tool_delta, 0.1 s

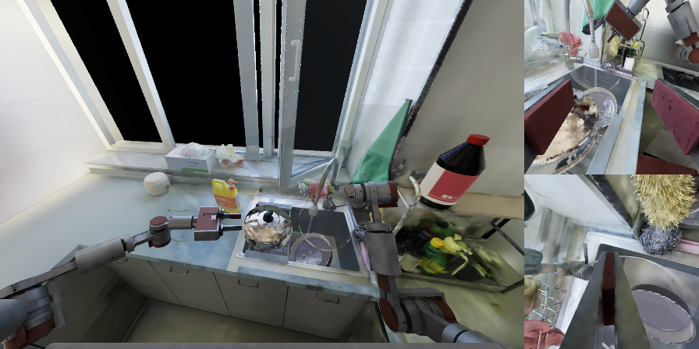R 416 600 553, 41 77 49, 14 48 -87, 0. L -113 557 459, 98 17 14, 16 -17 -97, 62. Base. Camera 1034, -2 58 82, 100 3 0

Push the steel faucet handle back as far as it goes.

R502497511499499500500 L500500500500500500501 B500500500
